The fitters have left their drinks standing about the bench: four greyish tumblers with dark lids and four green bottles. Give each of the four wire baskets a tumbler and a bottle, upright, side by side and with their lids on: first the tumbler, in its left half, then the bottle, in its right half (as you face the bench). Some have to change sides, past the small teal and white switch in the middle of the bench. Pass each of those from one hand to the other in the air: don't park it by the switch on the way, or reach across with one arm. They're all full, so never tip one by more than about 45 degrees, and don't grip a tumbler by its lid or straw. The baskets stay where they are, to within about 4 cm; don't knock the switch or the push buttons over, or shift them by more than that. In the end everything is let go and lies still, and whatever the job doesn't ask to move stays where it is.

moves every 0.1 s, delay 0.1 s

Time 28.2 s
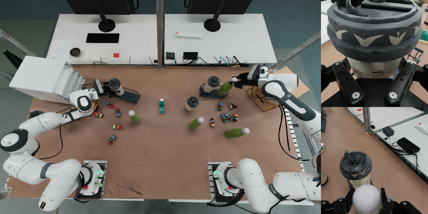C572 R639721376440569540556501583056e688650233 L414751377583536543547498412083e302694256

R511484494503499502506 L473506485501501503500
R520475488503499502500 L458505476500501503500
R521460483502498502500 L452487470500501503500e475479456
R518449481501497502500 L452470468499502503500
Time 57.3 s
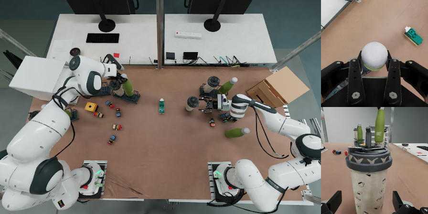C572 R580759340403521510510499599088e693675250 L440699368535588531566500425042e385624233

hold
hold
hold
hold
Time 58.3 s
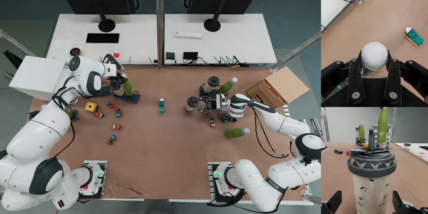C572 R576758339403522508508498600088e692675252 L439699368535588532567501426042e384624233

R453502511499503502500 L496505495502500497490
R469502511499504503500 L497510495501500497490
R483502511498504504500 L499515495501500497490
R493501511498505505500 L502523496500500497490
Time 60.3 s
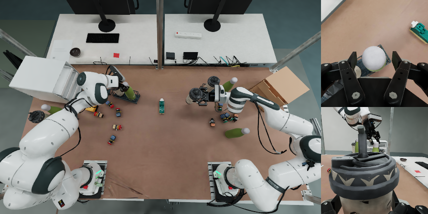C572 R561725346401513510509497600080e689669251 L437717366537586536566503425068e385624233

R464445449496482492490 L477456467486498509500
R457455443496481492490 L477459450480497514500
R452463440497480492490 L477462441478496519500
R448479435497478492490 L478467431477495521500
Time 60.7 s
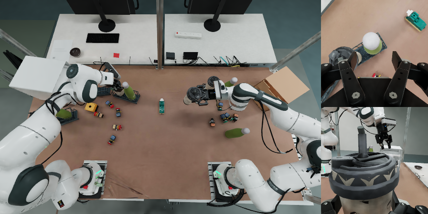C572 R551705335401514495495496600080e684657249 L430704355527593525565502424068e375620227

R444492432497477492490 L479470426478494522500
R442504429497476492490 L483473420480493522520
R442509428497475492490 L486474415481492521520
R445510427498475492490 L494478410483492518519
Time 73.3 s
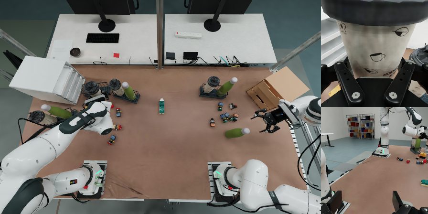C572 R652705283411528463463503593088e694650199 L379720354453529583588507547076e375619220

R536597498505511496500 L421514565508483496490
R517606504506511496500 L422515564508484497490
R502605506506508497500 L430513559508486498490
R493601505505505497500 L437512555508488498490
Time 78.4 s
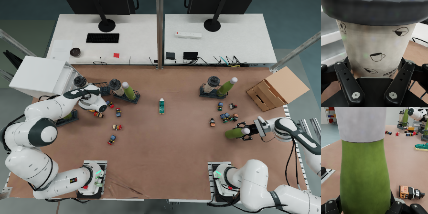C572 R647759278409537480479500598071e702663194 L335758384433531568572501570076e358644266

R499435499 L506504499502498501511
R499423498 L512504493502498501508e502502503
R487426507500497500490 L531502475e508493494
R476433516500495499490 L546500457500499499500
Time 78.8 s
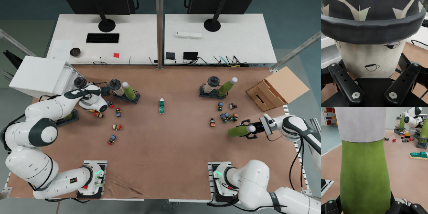C572 R646742280409537482480499598070e698657190 L336756384433528568572501570087e358643266

R458450529499493500490 L563488441497504496500
R446463538499492501490 L572474431494508495500
R437478544500491501490 L574459428493512494500
R432488549500492501490 L572449428492515494500
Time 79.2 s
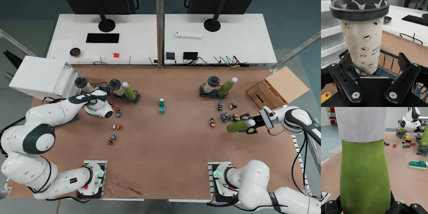C572 R633727288410538477476501597070e694650195 L356752373439531573577500564087e363636258

R430492547500492502490 L570446429491516494500
R431492546501493502490 L568446430490516496500
R433491543501493503490 L569446433490517497481
R433491542501493503490 L572447436491518497481
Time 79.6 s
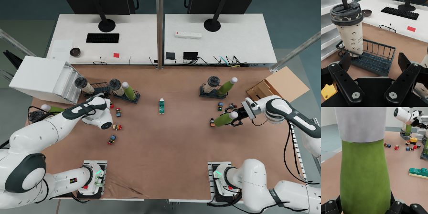C572 R609727299413539470468501595070e694650213 L380736355457542580588499548087e372622231

R431490538500493503490 L576447438491519498481
R427490535500494504490 L578446439492519498500
R423489529500494504490 L581447441493519498500
R421489524500494504490 L583448443493520498500
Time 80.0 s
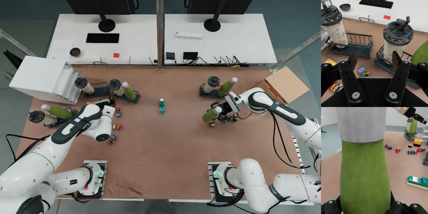C572 R586727307416541464461501592070e690651231 L404720337476551582596501527068e378619201

R419489518499494505490 L584451445493521498500e476511436
R417489514499494505490 L584453447493521498500
R416490508499495505490 L586457448492522498500
R414490504499496506490 L589461449491522498500
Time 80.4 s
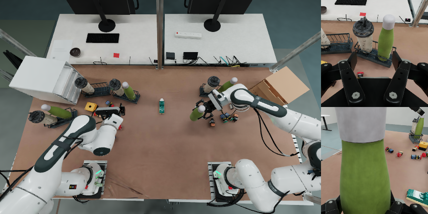C572 R560728308419542459455501589070e681652247 L431704321495556583600502505068e374622181

R414491497498496506490 L592465450491522499500
R414491492498497506490 L597465453491523500500
R415491487497498507490 L600470456492523501500
R415491484497499507490 L603475458491523501500
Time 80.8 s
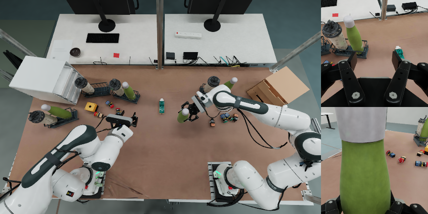C572 R535728303421543456451501587070e669652258 L458691304516560579598501479068e363622178

R421492482497500507490 L598490465491521502500
R426492481496500507490 L594502471490519502500
R439492484496500507490 L582512479490515503500
R449492487496501508490 L572517483490512503500
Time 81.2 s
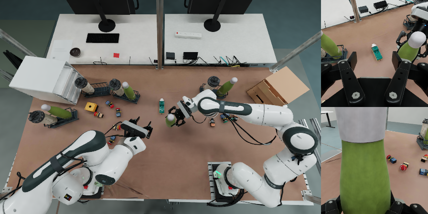C572 R513729294422544455450500587070e658653266 L482682290532561573591502458068e362621185

R462491495496501508490 L557517489491508502500
R471490499495501508490 L544515493493506501500
R480489504495501508490 L531512497494503501500
R485489507495501508490 L522509499495502501500
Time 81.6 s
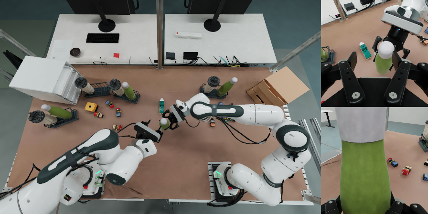C572 R503730289422544455450500586070e652653269 L495685286537564567587502450068e368619192

R487488509495501508490 L516507500495501501500
R487488509495501508490 L514506501496501501500
R487488508496501508490 L513507501495500501500
R487488508496501507490 L513507501495500501500
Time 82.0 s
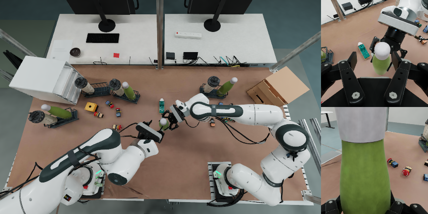C572 R503730289422544455450500587070e652654269 L497685286538564567586502450068e369618194

R488488507496500507490 L512508501495500501500
R489490505496500506490 L510508500496500501500
R492493502497499505490 L506507500
R496497498498499503490 L502503500
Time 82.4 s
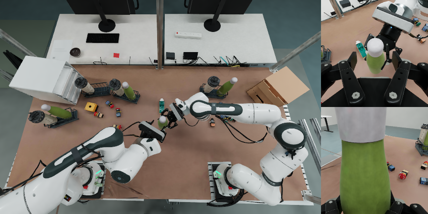C572 R500728292420540456452500587070e652657271 L500686286537567565586501449068e371618196

R500499497
R502501497 L497497500
R503502498 L497497499
R503502498 L496497499
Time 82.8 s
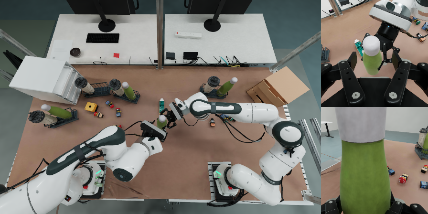C572 R499727292418536455452501588070e652660273 L501687286537568563586500449068e372618198

R504502498 L496498499
R504502498 L496498499
R503501499 L496498500
R503501499 L496498500
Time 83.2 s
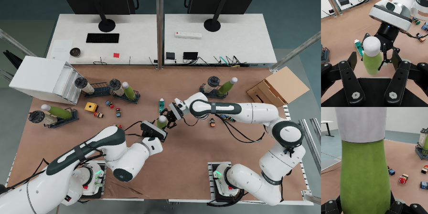C572 R499727291419536454451500587070e652660273 L501687286537568563586500449068e372618198

R503501500 L496498500
R503501500 L496499500
R503501500 L497500499
R503501500 L497501499
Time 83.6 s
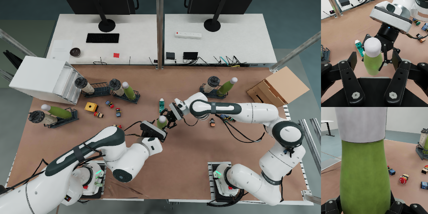C572 R499727291419536454451500587070e653660273 L501686286537567564586500449068e372618197

R502501500 L498502499
R502501500 L498502500
hold
hold
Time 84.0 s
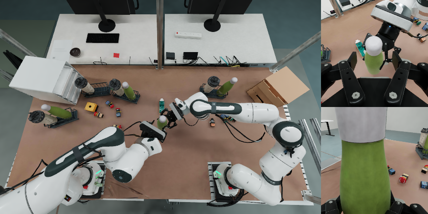C572 R500727292419537454451500587070e653660273 L500687286537567564586501450068e371618197

hold
hold
hold
hold
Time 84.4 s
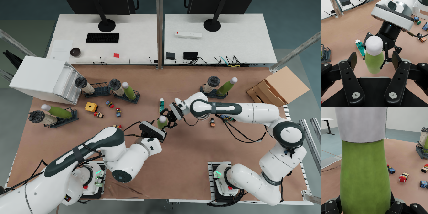C572 R500727292419538454450499587070e652659272 L500687286537567564586501450068e371618197

hold
hold
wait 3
L505506507
L508513514
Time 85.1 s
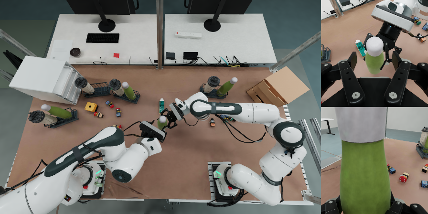C572 R500727291420538454450500587070e652659272 L500687286537567564586501450068e372618197

L515525526
L523536535
L528539535
L532537531
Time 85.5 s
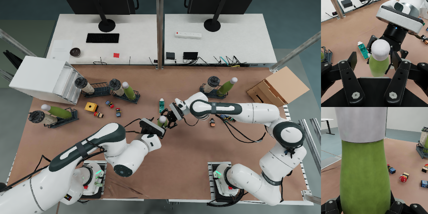C572 R500727291420538454450500587070e652659272 L499691292536566566587502450068e374618201

L530524522
L524513514
R499499499 L519505509
R499499499 L515500505
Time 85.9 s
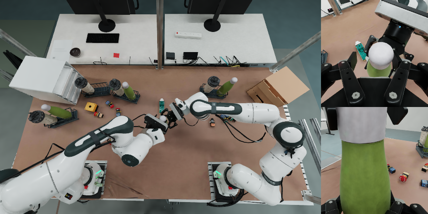C572 R500728291420538454451500587070e652659272 L504699297536568564586501450068e380618209

R499499499 L513499504501500498460
R499499500 L512501504501500499460
R499498500 L511502504500500499460
R499498499 L507504505500500500460
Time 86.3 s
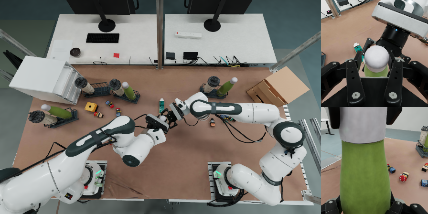C572 R500728292419538455451500587070e653659272 L506698297538567564586501449047e381619210

R498498499 L503505507499500500460
R497498497 L502505505499500500460
R496498496 L501504503499500500460
R495497495 L500503502
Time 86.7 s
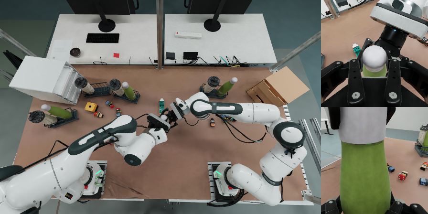C572 R501728293419538455452501588070e653659272 L507698298538567564586500449042e382619212

R495496495 L499503502
R495496495 L499503502
R496496495 L499503502
R496496496500499501518 L498502502
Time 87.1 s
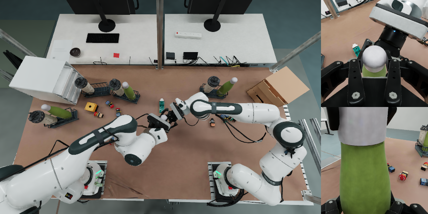C572 R501728292419538455451501587070e653659272 L508698298538567564586500449042e382619212

R497496497500499501518 L498502501
R503496501500499501518 L493502499
R509497506500500501512 L490501497
R528504520 L479493490501500500490
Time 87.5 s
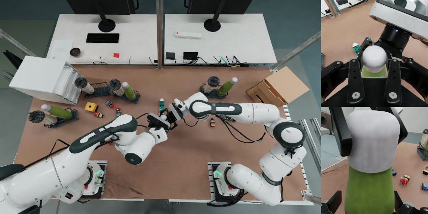C572 R499725289420537453449499586088e653659272 L507700299537568564586500450042e382619213

R544507530 L469486484501499499490
R564503540 L448470488502495499490
R578498546499503498500 L427454494502491499490
R586491543500503497500 L411439504504487500490
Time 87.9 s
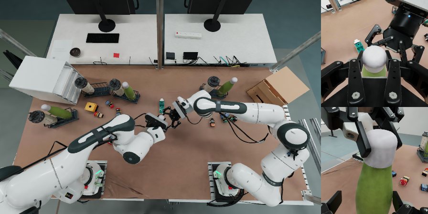C572 R506722293419534452449499586088e658658269 L502701299535569563588499452042e380619210

R588488536501502496500 L402431508504484500490
R584489525502502494500 L400431510504482500490
R578493517502502493500 L402435510502482500490
R569500509502502492500 L405442512501482499490
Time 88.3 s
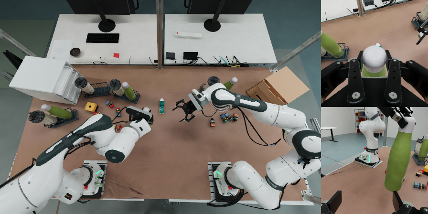C572 R528711302417530452450498586088e671655260 L478684308522568570595501469042e369618196

R562506504502501491500 L408448514500483499490
R552512502501501491500 L411453518500483499490
R544515502501502491500 L412456522499483498490
R536518503500502492500 L414458527499482498490
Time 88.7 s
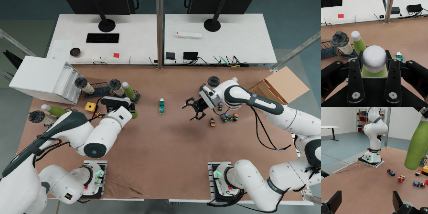C572 R542705302418531452449496586088e678652251 L451670318506566574600502490042e362620187

R532519503500502492500 L417459530499482498490
R527521504500502492500 L420463534499482498490
R523522505500502492500 L422467538499483499490
R520523505500502492500 L425475544499483499490
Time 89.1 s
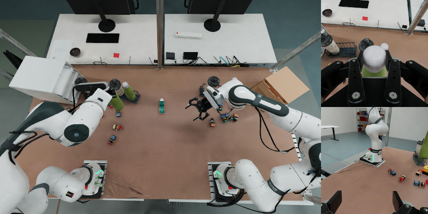C572 R546703302418531452449496586088e680651247 L425660331489566574599501513042e362620186

R519524505500502492500 L428482550499483499490
R519524505500502492500 L431488557499483500490
R519524506500503492500 L434492562500483500490
R517521506499503493500 L438495565500483499490
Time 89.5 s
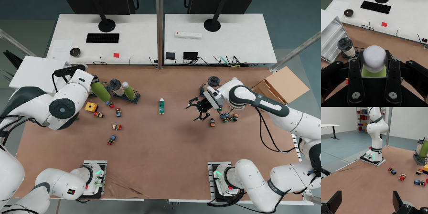C572 R547704302418533453449496586088e680650247 L400657347475567570594501533042e365619193

R512515505499502495500 L442498566500483499490
R506508502499501497500 L447512564500485499490
R501503500 L452525562501486499490
R498500500 L460543556501489499490
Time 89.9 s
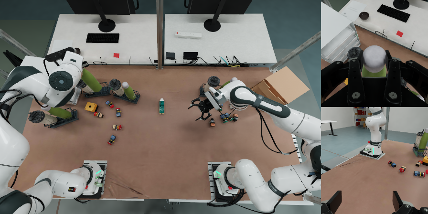C572 R551709303419537454451499587088e680649245 L380662367462567563586502550042e369618211

R498499500 L467554551502492499490
R498498500 L477559542502496499490
R498498500 L482558535
R498498500 L490547523
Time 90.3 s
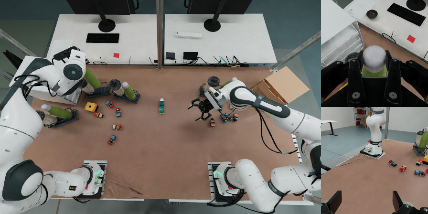C572 R551709303419537454451500587088e680649245 L368683383455568558581503559042e370621229

R498498501 L495535515
R498498501 L500518506503501499490
R499498502 L503505501503502499490
R499498502 L504493498503502499490
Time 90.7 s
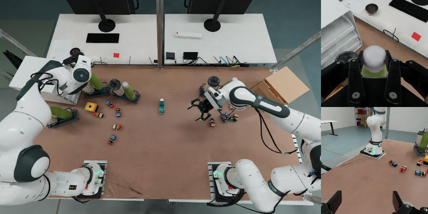C572 R551709302420537454450500587088e680649245 L365701389455568558580503559042e370624239

R500498502 L504486496503502499490
R500498502 L503483495503502500490
R500498502 L503483494
R500498502 L503483494
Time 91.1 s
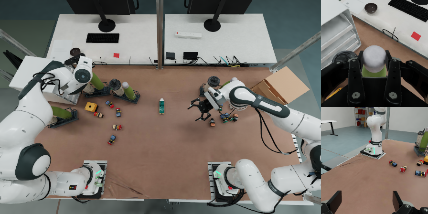C572 R551709303420537454450500587088e680649245 L365702390455568558581502559042e370625240

R500498501 L503484494
L503484493
L502487492
L502492492
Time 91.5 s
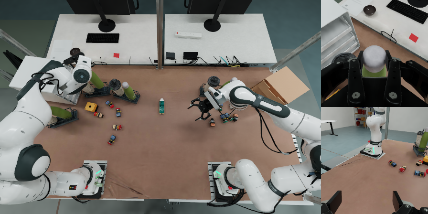C572 R551709303419537454450500587088e680649245 L365699390456567560581500558042e370624239

L501498492
L500502495
L500504498
L500503500
